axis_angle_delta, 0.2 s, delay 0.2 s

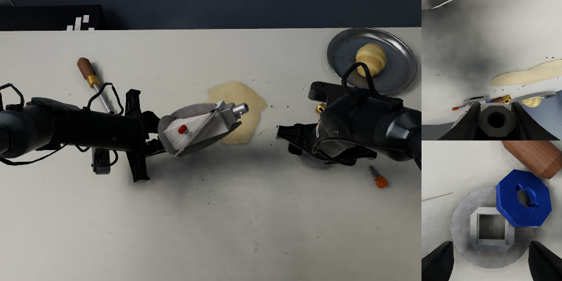R 381 -182 41, 27 -8 -96, -28 -96 1, 62. L 395 92 66, 23 -75 -62, 97 14 19, 26. Camera 66 22 640, 49 -1 -87, -1 -100 0

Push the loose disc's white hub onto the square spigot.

right position: 1.2 -0.3 -1.6; rotation: -0.04 -0.46 -0.89 0.3; gripper: 6.2
left rotation: -0.09 0.88 0.46 0.1; gripper: 0.0
